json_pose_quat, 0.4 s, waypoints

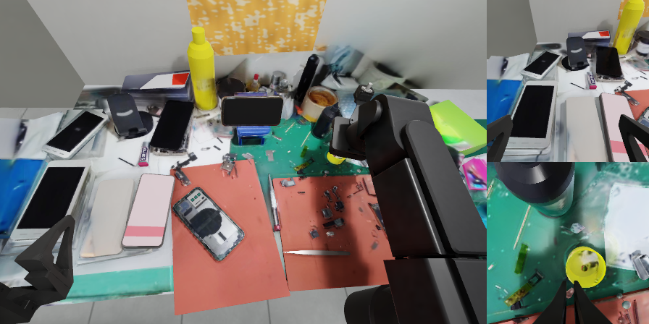R 615 -258 50, 31 -5 -95, -23 -97 -2, 6. L 441 242 148, 94 2 -35, 2 -100 0, 99. Camera 364 -4 422, 52 -9 -85, -6 -100 7
{"right": {"position": [0.615, -0.258, 0.050], "rotation": [0.006, 0.981, -0.115, 0.159], "gripper": 0.006}, "left": {"position": [0.441, 0.242, 0.148], "rotation": [0.008, -0.820, -0.009, -0.572], "gripper": 0.099}}

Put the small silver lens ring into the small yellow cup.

{"right": {"position": [0.622, -0.273, 0.063], "rotation": [0.020, 0.978, -0.116, 0.171], "gripper": 0.001}}
